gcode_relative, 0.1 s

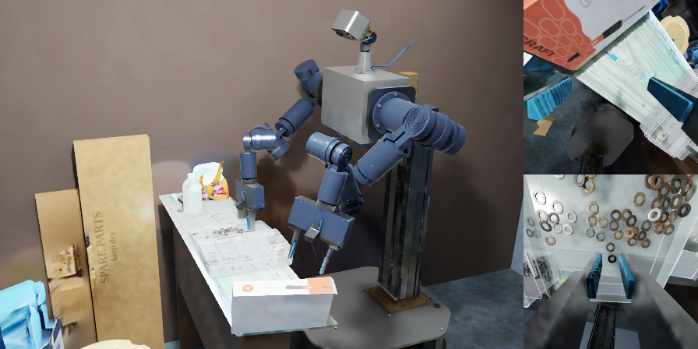R 393 -32 30, 1 15 -99, 5 -99 -15, 21. L 390 426 132, 30 -1 -95, 62 -75 20, 92. Camera 952 1616 860, -32 -88 -34, -94 34 0

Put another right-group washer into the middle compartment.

T1 G91 G1 X-0.4 Y0.2 Z0.0 A0.0 B0.0 C0.0 S21.4
